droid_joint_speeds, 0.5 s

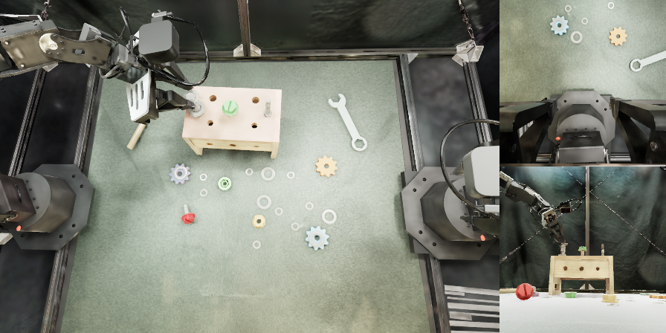R joints 2 -51 35 -2 96 4, 2 -336 258, 1 20 -98, 100 0 1, 58. L joints 34 -10 26 -23 41 42, 198 99 196, 10 -61 -78, 99 15 1, 30. Camera -58 -45 645, 25 5 -97, 2 -100 -5

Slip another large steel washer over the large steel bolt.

[0.00, 0.00, 0.00, 0.00, 0.00, 0.00, 0.01, -0.05, 0.09, -0.08, 0.19, 0.10, -0.16, 0.66]
